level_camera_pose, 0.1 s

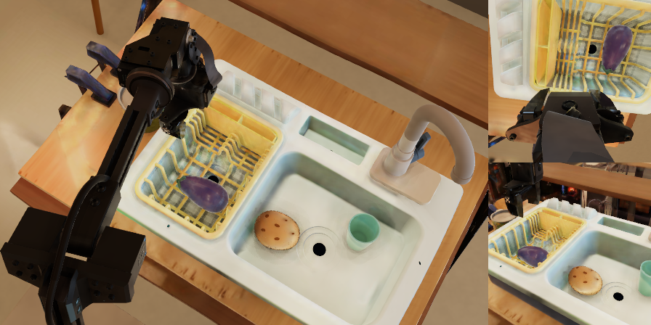R -76 693 387, 1 100 -2, -40 -1 -91, 50. Camera 790, 0 91 41, 100 0 0
R481673347501600498460499409050

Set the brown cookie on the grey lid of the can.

R487673340501600500459500409051
